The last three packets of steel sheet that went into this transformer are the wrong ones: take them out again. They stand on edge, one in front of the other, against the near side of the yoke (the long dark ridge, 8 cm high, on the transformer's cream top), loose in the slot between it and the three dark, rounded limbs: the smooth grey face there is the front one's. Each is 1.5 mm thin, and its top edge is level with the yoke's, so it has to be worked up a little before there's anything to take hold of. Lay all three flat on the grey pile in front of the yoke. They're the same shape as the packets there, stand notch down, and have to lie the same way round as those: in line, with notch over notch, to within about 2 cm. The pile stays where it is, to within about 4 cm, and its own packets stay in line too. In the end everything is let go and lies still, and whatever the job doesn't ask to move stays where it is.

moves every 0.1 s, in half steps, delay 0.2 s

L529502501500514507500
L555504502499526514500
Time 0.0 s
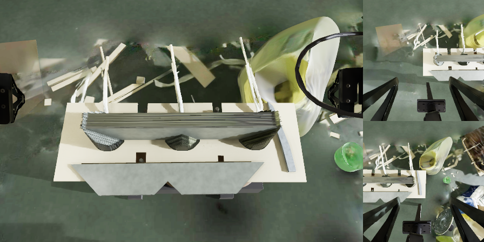C566 R571600313500588548600498504098 L423600310497587549600502503098

L574510502499536522500
L575508501503538524500
L572510499505538527500
L569512498505538527500
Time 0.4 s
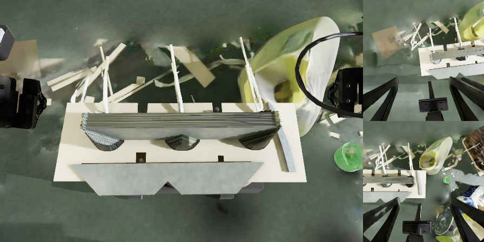C566 R571600313500588548600498504098 L432602311500588547599507487098

L566520500503538528500
L565524503505538527500
L564528506505538527500
L564532506503540528500
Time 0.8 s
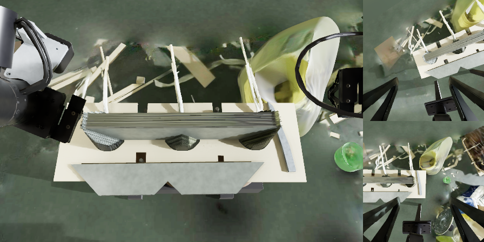C566 R571600313500588548600498504098 L446606312500588547592519465098

L563536509503540528500
L566544512501540529500
L541534510500526523500
L540536509502526522500
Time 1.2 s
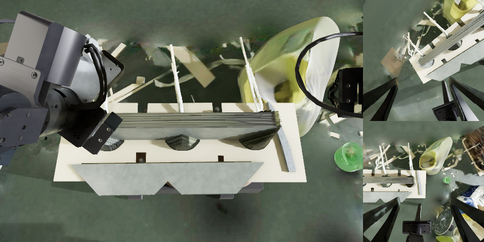C566 R571600313500588548600498504098 L459611313500587549578531445098

L549538512503530521500
L542532508501526518500
L543540509499528522500
L549542512502532522500
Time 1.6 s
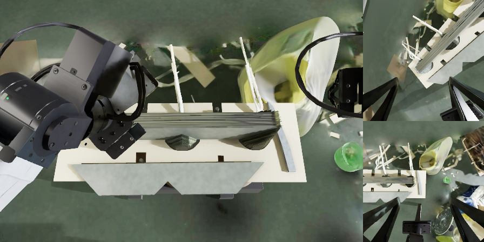C566 R571600313500588548600498504098 L468617314499587549565538434098

L545538508500528519500
L544544506499530522500
L551546511502532522500
L545540508501528521500
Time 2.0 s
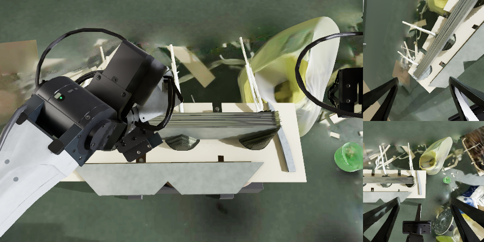C566 R571600313500588548600498504098 L475624316499587549551543425098

L544548506499530522495
L549548512501532521495
L543540509501528518500
L542550508499530522500
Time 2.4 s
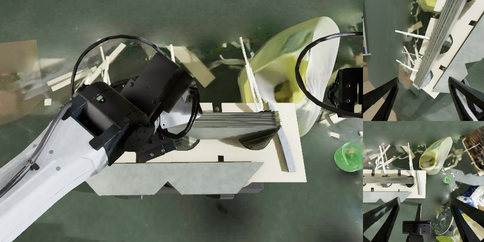C566 R571600313500588548600498504098 L484631318499587549535547419095

L547552512501530521500
L544550511500528519500
L541560510500526519495
L540560516500524516495
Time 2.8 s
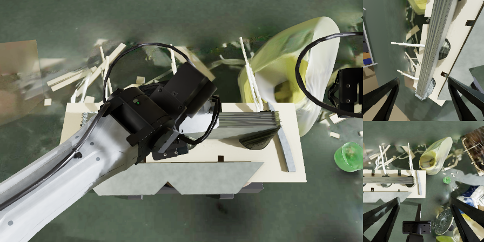C566 R571600313500588548600498504098 L492638320499587549519549415094

L539564514500524516500
L527556510499518514500
L513546511499512510494
L507536515500508507494
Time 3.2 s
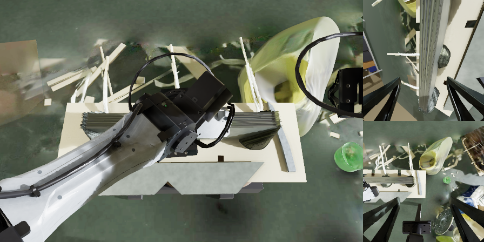C566 R571600313500588548600498504098 L498648323499587550506550413089

L502534515499506505500
L499528510499504505500
L498526508499502503490
L496524509499500503490
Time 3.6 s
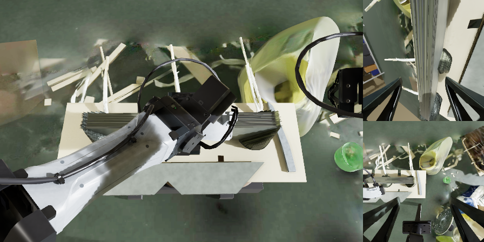C566 R571600313500588548600498504098 L500653325499587550501550413084

L495526510499500503495
L493526509
L492524510498500504488
L493524509498500504489
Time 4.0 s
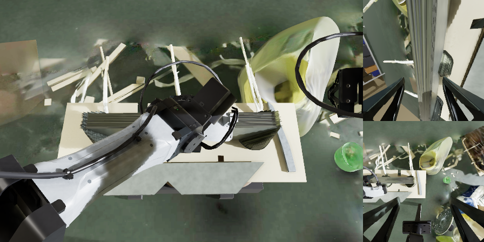C566 R571600313500588548600498504098 L501655326500587550500550413074

L493524509498500501495
L494520506
L492514502
L495512503
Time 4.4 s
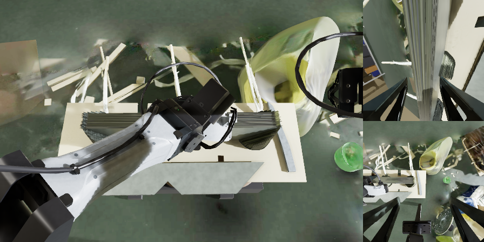C566 R571600313500588548600498504098 L501658327499586550500550414063

L497510502
L497510502
L495510503
L497510502
L497508499
L502504499
